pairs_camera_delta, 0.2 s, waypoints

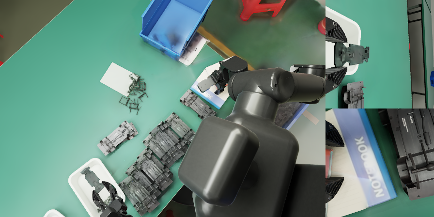R 280 -118 1258, 0 21 98, -51 -84 17, 56. L -279 356 1015, -64 -49 58, 70 -69 18, 44. Camera 1224, 0 -21 -98

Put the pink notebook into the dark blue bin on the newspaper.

R: position x=+20 y=+4 z=-2 rotation rx=+0.0 ry=-1.5 rz=-6.8 grip=-1 | L: position x=-10 y=+31 z=+11 rotation rx=+1.5 ry=+0.2 rz=-5.6 grip=-16
